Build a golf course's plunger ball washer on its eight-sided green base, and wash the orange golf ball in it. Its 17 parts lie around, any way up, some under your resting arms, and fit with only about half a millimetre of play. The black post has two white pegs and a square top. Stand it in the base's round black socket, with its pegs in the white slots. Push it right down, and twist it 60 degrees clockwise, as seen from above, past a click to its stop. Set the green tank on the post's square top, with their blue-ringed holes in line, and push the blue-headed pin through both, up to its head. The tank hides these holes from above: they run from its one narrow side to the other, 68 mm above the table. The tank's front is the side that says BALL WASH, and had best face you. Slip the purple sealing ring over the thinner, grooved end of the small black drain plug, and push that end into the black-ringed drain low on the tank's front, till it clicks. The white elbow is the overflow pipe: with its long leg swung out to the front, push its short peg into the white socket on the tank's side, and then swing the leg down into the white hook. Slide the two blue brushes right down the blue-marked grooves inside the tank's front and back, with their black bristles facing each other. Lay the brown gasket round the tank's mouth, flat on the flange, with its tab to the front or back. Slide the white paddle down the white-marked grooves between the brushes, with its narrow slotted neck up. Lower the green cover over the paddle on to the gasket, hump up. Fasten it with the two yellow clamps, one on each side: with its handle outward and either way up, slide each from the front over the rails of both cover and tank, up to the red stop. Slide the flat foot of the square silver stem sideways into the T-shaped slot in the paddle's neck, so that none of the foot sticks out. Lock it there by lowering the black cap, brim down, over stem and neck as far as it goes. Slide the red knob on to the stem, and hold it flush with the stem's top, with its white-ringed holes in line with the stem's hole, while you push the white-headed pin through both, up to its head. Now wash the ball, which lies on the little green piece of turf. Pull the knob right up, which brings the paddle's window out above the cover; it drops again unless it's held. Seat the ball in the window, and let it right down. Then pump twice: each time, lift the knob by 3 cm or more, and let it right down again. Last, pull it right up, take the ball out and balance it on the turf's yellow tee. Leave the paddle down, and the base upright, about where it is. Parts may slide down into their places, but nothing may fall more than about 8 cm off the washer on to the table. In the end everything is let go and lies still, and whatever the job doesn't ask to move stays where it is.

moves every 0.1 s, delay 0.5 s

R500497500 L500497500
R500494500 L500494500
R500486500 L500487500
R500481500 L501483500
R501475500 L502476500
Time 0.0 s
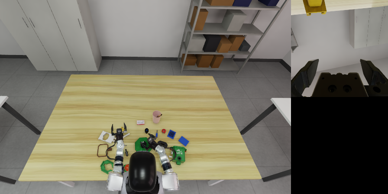C550 R504763368435531569430511429084e546744291 L451751391479489597403491478085e462742302

R501470501 L502472500
R501467501 L502470500
R501467500 L502470500
R502467500 L491476494498499497500
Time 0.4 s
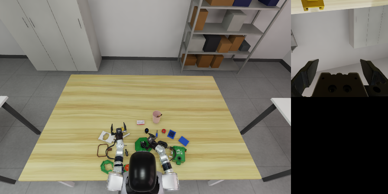C550 R504761368435532569430511429084e546744291 L451748391478489597403491477085e462743301

R502468500 L481483489497497494500
R502468500 L466486475497497487500
R502469499 L458487465496497482500
R512477502499504502500 L453487458500500479500
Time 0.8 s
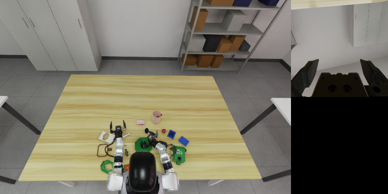C550 R504751368435532569430512429084e547744293 L451739391478488597403491477085e461744300

R522486506498508504500 L452487456504501479500
R542493512499514507500 L447490459508498483500
R555494515500519509500 L444490463509494487500
R566492515503522511500 L440489465508490492500
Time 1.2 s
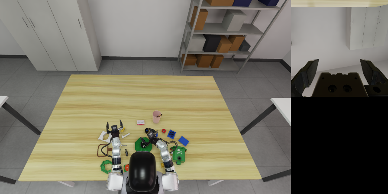C550 R504740368435531569430512429084e547742297 L443733385474494597403500474085e460744296

R570489515504524512500 L438488464507487494500
R572486511506524512500 L440487463505486496500
R573484508507525511500 L442485462504486497500
R574483503508525510500 L455486468503489499500
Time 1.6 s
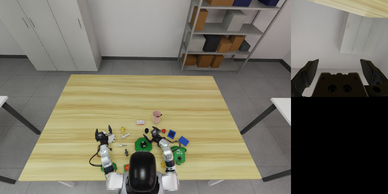C550 R513736370441530575422507437084e548742298 L426730371472497596406523473085e456746288

R573483499509525510500 L466489475502491499500
R573483494509524510500 L479493483501494500500
R572484490509524510500 L484494487500496500500
R572485484509524510500 L490497491
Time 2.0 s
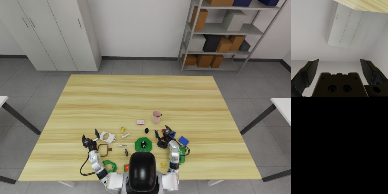C550 R536733374461520590408498461084e549743295 L406726359458491590413531462085e451745285

R570486480510524509500 L494499495
R568488475510524509500 L497501497
R567489472509525509500 L497501498
R564491468509524508500 L497501498
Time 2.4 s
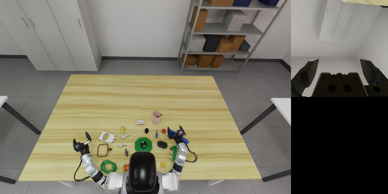C550 R561727374488507599401490488084e549743293 L396722352449489586417533455085e448744283

R562493464508524508500 L498500497
R549496468506519506500 L498500498
R537496475505514505500
R523497483503509503500
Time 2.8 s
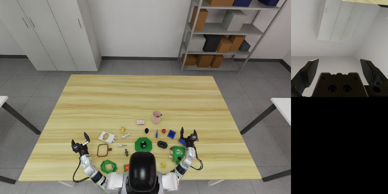C550 R585723367517497599404479516084e549743293 L395721351448489585418534454085e447743283

R516497488503506502500
R508497494502503500500
R503497498
R501497500
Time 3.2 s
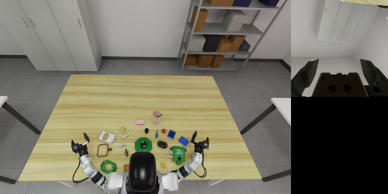C550 R604722356543493590413469538084e549743293 L394722350448490585418533454085e447743283

R500498501
R500498501
R500498501
R500498501
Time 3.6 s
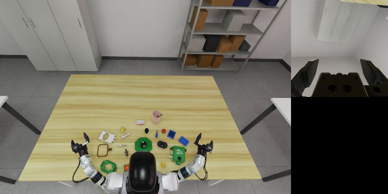C550 R609722352549492587417466544084e550743293 L394722350448490585418533454085e447743283

hold
hold
hold
hold
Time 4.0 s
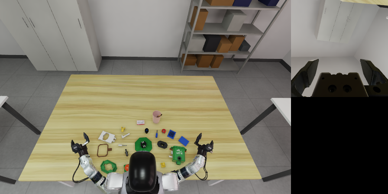C550 R609722351550491586417466544084e550743293 L394722350448490585418533454085e447743283

hold
hold
hold
R497504504499499502460
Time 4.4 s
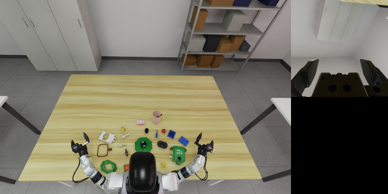C550 R609721351549491586417466544084e550743293 L394722350448490585418533454085e447743283

R495507508498498504460
R491512515498497507460
R487516520497495508476
R477526530495492512489
R469533539492490516500
R460538545489488517500
R456537544488488516500
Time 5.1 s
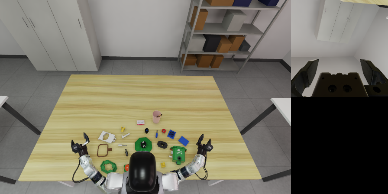C550 R609723353549493587417464544046e550743294 L394722350448490585418533454085e447743283

R449536542487488514500
R446533541486487513500
R442529538485487511500
R440527535485486509500
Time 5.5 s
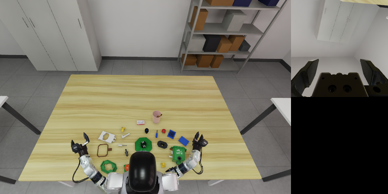C550 R601731363541504591420453538029e547742298 L394722350448490585418533454085e447743283

R436524531484486506500
R434522528484486504500
R430519524483485501500
R429517520483485499500
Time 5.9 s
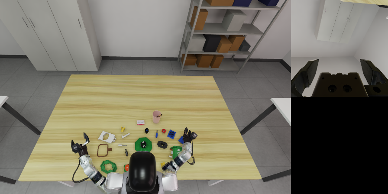C550 R585742377526524594424445535029e543740305 L394722350448490585418533454085e447743283

R428513515482484496500
R426511511482483493500
R426510504481482489500
R426509498481481485500
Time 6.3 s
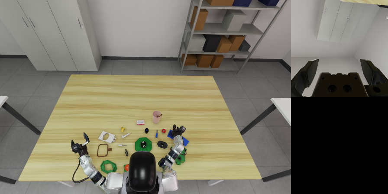C550 R564750388509542590424444534029e537737311 L394722350448490585418533454085e447743283

R430510489480479479500
R433511482479477475500
R450511479482480474500
R462511477485483476500
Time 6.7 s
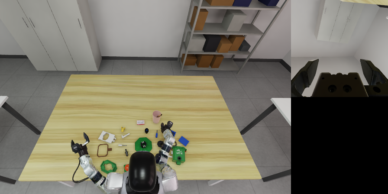C550 R540755393496560580417454530029e530731317 L394722350448490585418533454085e447743283

R480508483490488483500
R487502490494492489500
R494499496498496494500
R495496499500497496500
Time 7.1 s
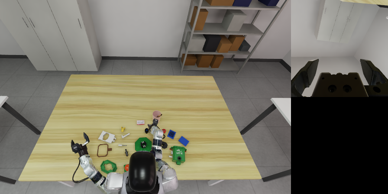C550 R517758389494579561404479517029e522724320 L394722350448490585418533454085e447743283

R495495501501498498500
R496495501502498498500
R496495502502498498500
R496494503502498499500
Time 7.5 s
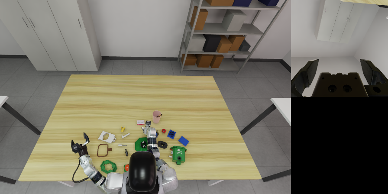C550 R510762383501587550400497506029e518721321 L394722350448490585418533454085e447743283

R496496502
R498498501
hold
hold
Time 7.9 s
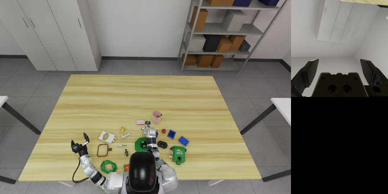C550 R510762383502587549400499505029e518720321 L394722350448490585418533454085e447743283

hold
hold
hold
hold
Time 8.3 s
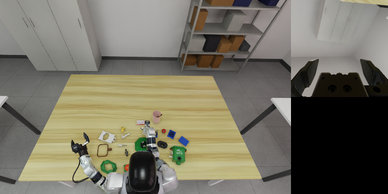C550 R509761383502586550400500504029e518720321 L394722350448490585418533454085e447743283

hold
R500505503
R501509506
R501512506
R501511505
R500510504
R500507503
R499507502
R500507502
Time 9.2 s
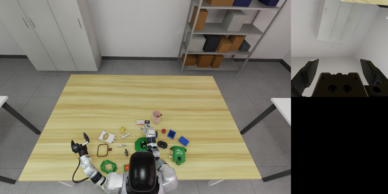C550 R510763385502586551400501504029e518719322 L394722350448490585418533454085e447743283

R500508504
R500506502
R498505499499501501471
R498503498499501501471
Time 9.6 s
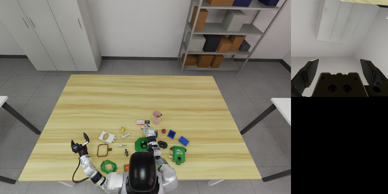C550 R510765386503586551400501503029e520717324 L394722350448490585418533454085e447743283

R499503498499501501485
R499503498499501501485
R499503498499501502485
R499503498
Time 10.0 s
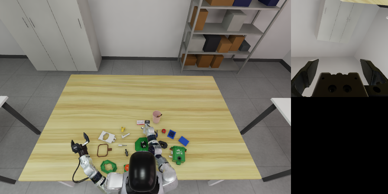C550 R510767388503586551400502503022e521715325 L394722350448490585418533454085e447743283

R499502499
R500502498
R499503498
R499502498
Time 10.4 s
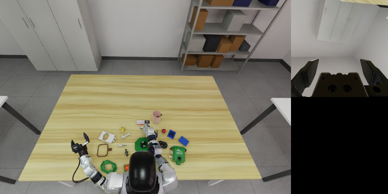C550 R510767388503586552400502503016e521715325 L394722350448490585418533454085e447743283

R500502498
R500502498
R500502499
R500502499
